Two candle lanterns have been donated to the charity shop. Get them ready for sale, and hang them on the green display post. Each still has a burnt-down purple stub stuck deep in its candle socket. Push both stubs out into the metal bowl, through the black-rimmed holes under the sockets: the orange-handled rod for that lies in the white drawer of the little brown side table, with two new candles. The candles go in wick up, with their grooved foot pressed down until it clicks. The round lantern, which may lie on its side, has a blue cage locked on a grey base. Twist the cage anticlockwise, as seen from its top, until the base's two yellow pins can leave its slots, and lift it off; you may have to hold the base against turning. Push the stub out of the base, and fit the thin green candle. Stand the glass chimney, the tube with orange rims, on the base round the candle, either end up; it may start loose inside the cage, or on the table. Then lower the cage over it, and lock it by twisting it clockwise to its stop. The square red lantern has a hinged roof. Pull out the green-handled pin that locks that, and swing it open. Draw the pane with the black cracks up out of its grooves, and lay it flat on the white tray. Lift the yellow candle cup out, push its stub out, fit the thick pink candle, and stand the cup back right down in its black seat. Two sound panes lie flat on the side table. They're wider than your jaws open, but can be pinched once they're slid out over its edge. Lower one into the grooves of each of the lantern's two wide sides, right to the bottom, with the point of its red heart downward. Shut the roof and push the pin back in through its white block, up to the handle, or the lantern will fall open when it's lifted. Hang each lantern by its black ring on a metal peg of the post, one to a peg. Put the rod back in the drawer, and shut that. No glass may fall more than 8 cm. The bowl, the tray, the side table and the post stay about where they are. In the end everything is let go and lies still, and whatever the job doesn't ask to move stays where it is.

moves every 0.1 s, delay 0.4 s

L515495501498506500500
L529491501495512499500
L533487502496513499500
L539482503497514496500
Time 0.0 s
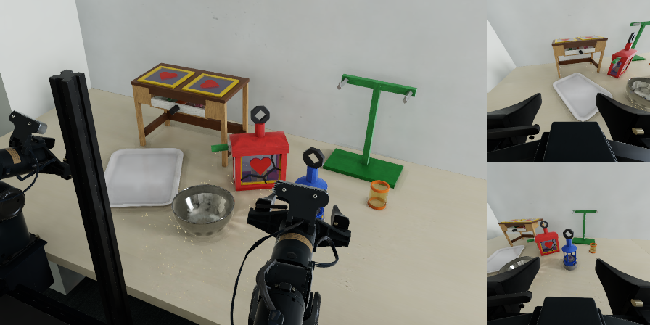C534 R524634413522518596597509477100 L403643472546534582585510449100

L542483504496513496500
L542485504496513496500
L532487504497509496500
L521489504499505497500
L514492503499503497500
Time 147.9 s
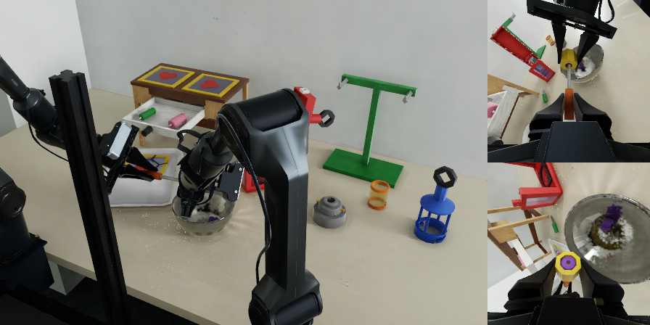C534 R470658462483566573480570431038 L448657468583555505471551419015

hold
hold
hold
L506500496
L513499493
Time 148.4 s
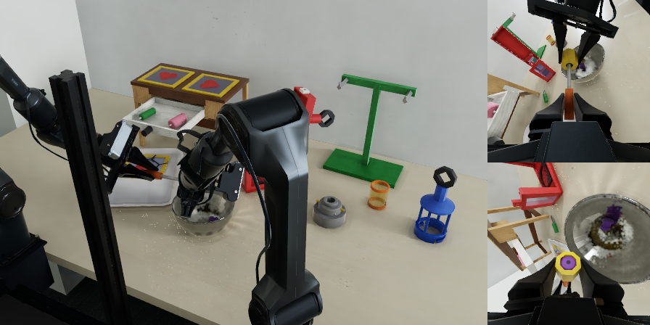C534 R470658462483566573480570431038 L448657469583555506471552419015

L517498492
L518498491
L513498493
L506500497
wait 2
L491501504
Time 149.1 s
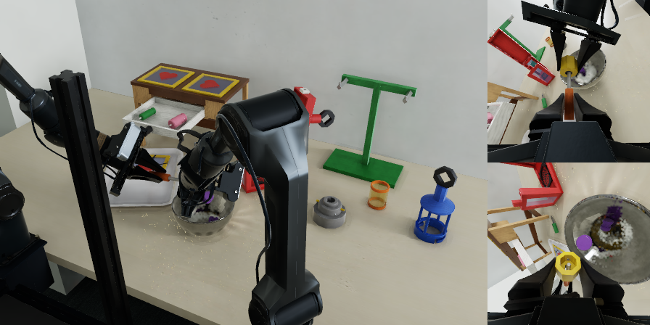C534 R470658462483566573480570431038 L454657466583556506471551419015

L484501507
L480501507
L484502503
L485502502
L486502501
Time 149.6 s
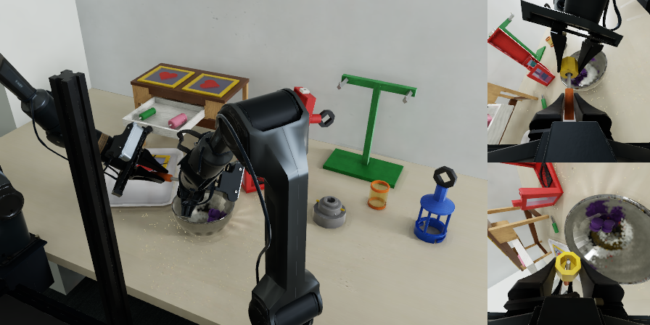C534 R470658462483566573480570432038 L454657466583556506472551419015

L486502501
L487501501
L488501501
L489501500
L490500498
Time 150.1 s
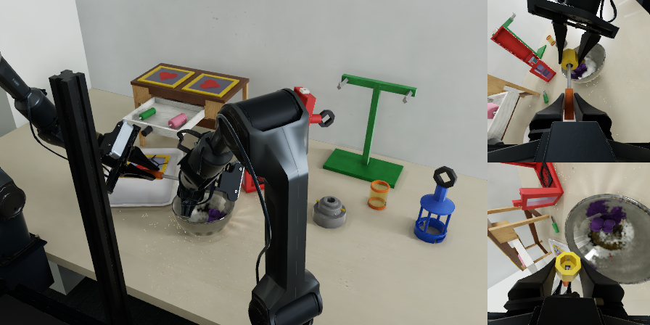C534 R470658462483566573480570432038 L449657469583555506471552419015

L493499495
L495499494
L498499493
L498499493
L499499493
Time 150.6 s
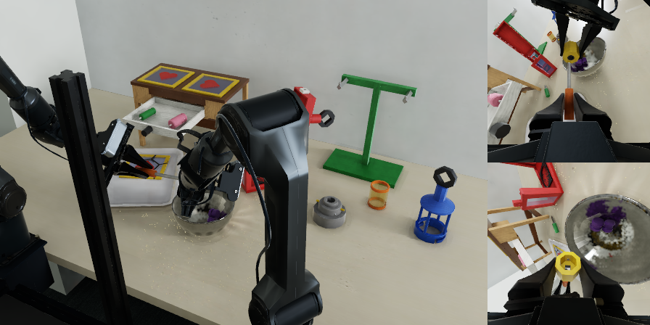C534 R470658462483566573480570432038 L444658472582556507472552419015

L499499494
L499499495
L499499497
hold
hold
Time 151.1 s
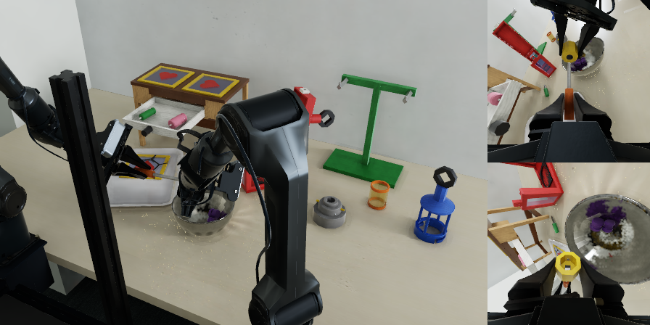C534 R470658462483566573480570432038 L444658471583556506471551419015

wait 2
L499491507497492498490
L498483514495485496490
L497476519492478496490
L495475523491475496490
R504497502503496493490 L495476523491474496490
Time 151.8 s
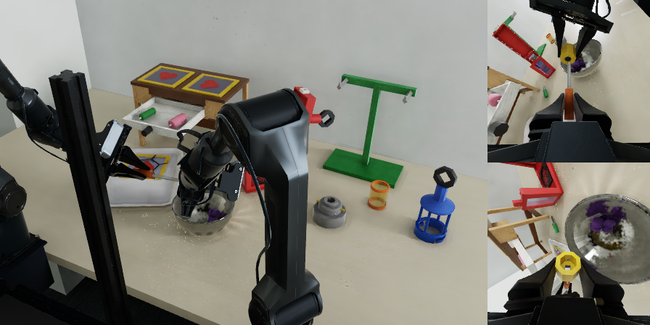C534 R470658462483566573480570432038 L444657470583555506472551419015

R507494505506491487490 L496476523491474496490
R510491507509488482490 L499476522492474496490
R512489508510487480490 L500476523492473496490
R515487510511488479490 L501477524493473496490
R516487510512488478490 L501479524493473496490
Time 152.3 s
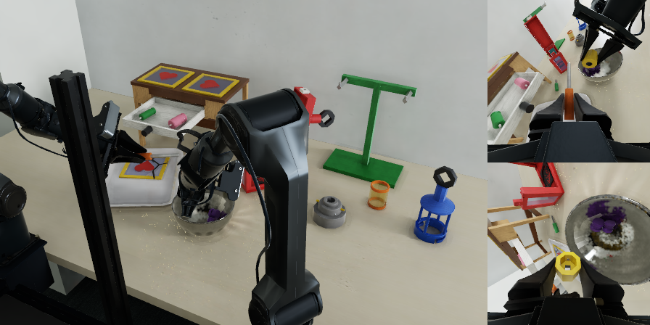C534 R470658462483566573486572432038 L442647476582552525501542409015

R515487510512489478490 L501481524492473496490
R515487510512489478490 L502483524492473497490
R514486510512489478490 L501487519494479498490
R514486510512488478490 L500491514496486499490
R513486509511488478490 L499495510498491499490
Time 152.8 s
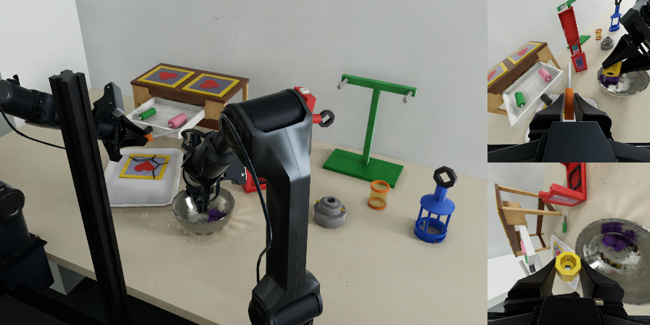C534 R472655464484562577515579440038 L443641482573552544530533410015

R512486509511489478490 L500496508499494500490
R511486509512489477490 L501496508499494500490
R512485509512489477490 L501496507499494500490
R512485509512489477490 L501496509498493501490
R511484508512489478490 L501496510497492501490
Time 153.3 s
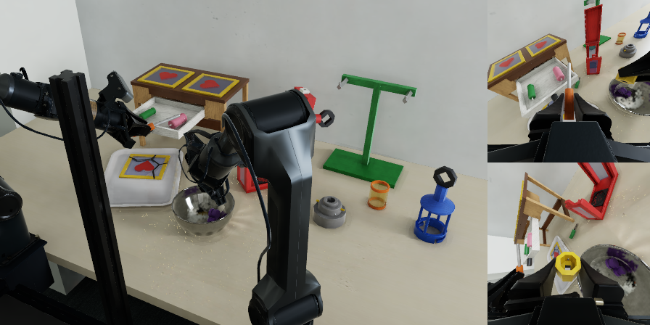C534 R476652467486556582546577455038 L443637487564554555549526417015

R510484508512489478490 L502494514493486502490
R509484507512490477490 L502493517490482503490
R508484507512490477490 L502493517487480504490
R508483507512490477490 L500494516484479504490
R508483507512490478490 L500494515483480504490
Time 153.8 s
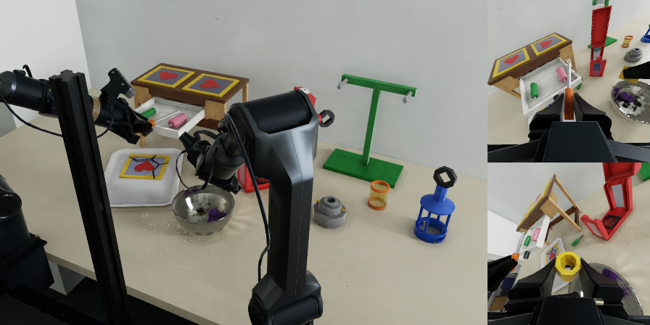C534 R479648469487549586572564475038 L444636489560555558556522420015

R508483506513490478490 L500495514482481505490
R507483505513490478490 L499495514481482505490
R506483505513490478490 L498495514481483505490
R505483505513490477490 L497498514481484505490
R505483505513490477490 L497502515481485504490
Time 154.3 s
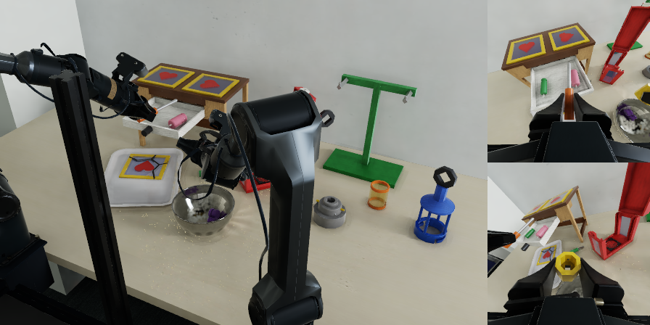C534 R481644471486542589591542495038 L444632496542567561576511436015

R504483504513490478490 L499513514486490504490
R504483503513490478490 L502521514491494503490
R503483503513490478490 L507521517496498503490
R503483503513490478490 L511516522
R502483502513491478490 L512508521501501499490
